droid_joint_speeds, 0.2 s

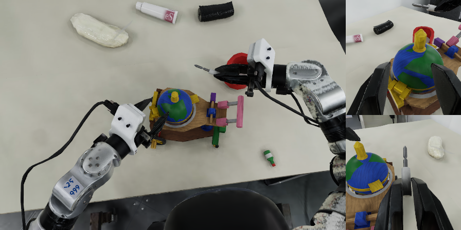R joints -68 -61 40 17 63 20 55, 369 -89 208, 36 89 -28, 93 -37 -1, 10. L joints -32 55 -1 -37 -65 47 0, 308 56 195, 69 -69 -21, -71 -70 -4, 44. Camera 94 49 686, 37 -5 -93, -13 -99 0

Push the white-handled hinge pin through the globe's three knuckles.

[0.00, 0.00, 0.00, 0.00, 0.00, 0.00, 0.00, 1.00, -0.02, 0.36, -0.08, 0.96, 0.49, -0.52, -1.70, 0.42]
